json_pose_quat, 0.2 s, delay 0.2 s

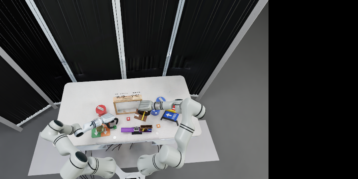R 351 -133 164, -45 12 -88, 34 94 -4, 7, tips -13 100 101, -31 110 130, -29 87 77, -41 86 60, -60 81 54. L 329 104 40, -50 -51 -70, 69 -72 3, 32, tips 17 93 114, 42 120 139, 36 84 80, 49 85 63, 64 81 53. Camera -121 -46 1233, 55 -2 -83, -6 -100 -1
{"right": {"position": [0.351, -0.133, 0.164], "rotation": [0.239, -0.170, -0.956, -0.021], "gripper": 0.007, "thumb": [-0.013, 0.100, 0.101], "index": [-0.031, 0.110, 0.130], "middle": [-0.029, 0.087, 0.077], "ring": [-0.041, 0.086, 0.060], "little": [-0.060, 0.081, 0.054]}, "left": {"position": [0.329, 0.104, 0.040], "rotation": [0.157, 0.857, 0.339, -0.355], "gripper": 0.032, "thumb": [0.017, 0.093, 0.114], "index": [0.042, 0.120, 0.139], "middle": [0.036, 0.084, 0.080], "ring": [0.049, 0.085, 0.063], "little": [0.064, 0.081, 0.053]}}

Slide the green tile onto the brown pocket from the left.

{"right": {"position": [0.351, -0.132, 0.164], "rotation": [0.239, -0.171, -0.956, -0.021], "gripper": 0.000, "thumb": [-0.013, 0.100, 0.102], "little": [-0.060, 0.081, 0.055]}, "left": {"position": [0.327, 0.106, 0.040], "rotation": [0.088, 0.911, 0.211, -0.344], "gripper": 0.038, "thumb": [0.017, 0.094, 0.113]}}
